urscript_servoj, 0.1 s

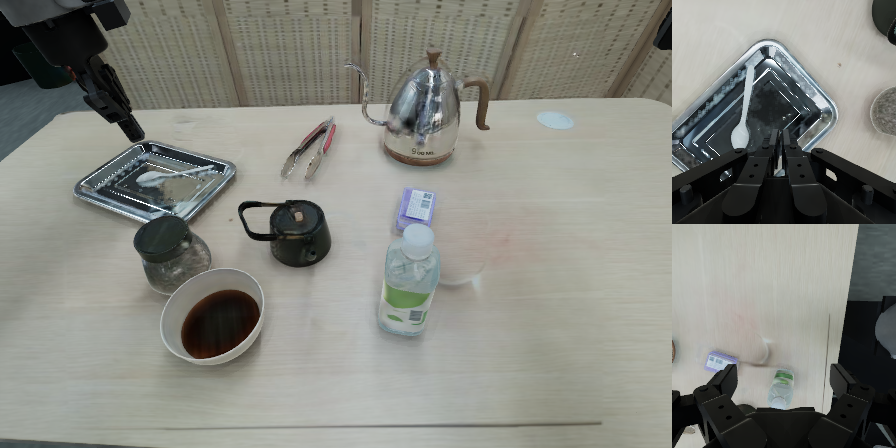R joints 0 -42 1 -153 0 111 44, 331 -250 316, 1 -1 -100, -100 -3 -1, 85. L joints 13 18 -4 -118 -11 132 39, 572 317 138, -3 -16 -99, -92 -39 9, 4. Camera 117 -11 403, 68 2 -73, 1 -100 -2
servoj([-0.0039, -0.7265, 0.0103, -2.6631, -0.0072, 1.9457, 0.7665]) # right
rq_move(0) # right
servoj([0.2310, 0.3116, -0.0655, -2.0622, -0.1877, 2.3087, 0.6743]) # left
rq_move(243) # left

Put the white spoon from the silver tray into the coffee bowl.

servoj([0.1979, 0.3960, -0.0714, -2.0038, -0.1057, 2.3556, 0.6396]) # left
rq_move(186) # left
